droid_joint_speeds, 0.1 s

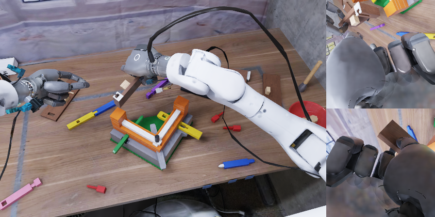R joints -19 -29 -43 -116 -64 4 55, 588 49 267, 43 -5 -90, -75 -58 -32, 8, tips -27 -149 243, -27 -165 246, -8 -135 151, 11 -139 143, 32 -146 135. L joints 29 69 15 -117 -51 56 -21, 566 204 306, 2 -89 -46, 74 32 -59, 26, tips -21 149 240, -20 181 239, 0 141 147, 18 144 139, 35 150 128. Camera 48 86 883, 55 -12 -83, -21 -98 0

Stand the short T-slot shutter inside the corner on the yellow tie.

[0.14, -0.16, 0.12, 0.38, 0.52, 0.36, 0.01, 1.00, 0.000, 0.000, 0.000, 0.000, 0.000, 0.000, 0.000, 0.000, 0.000, 0.000, 0.000, 0.000, 0.000, 0.000, 0.000, 0.00, 0.00, 0.00, 0.00, 0.00, 0.00, 0.00, 0.70, 0.000, 0.000, 0.000, 0.000, 0.000, 0.000, 0.000, 0.000, 0.000, 0.000, 0.000, 0.000, 0.000, 0.000, 0.000]
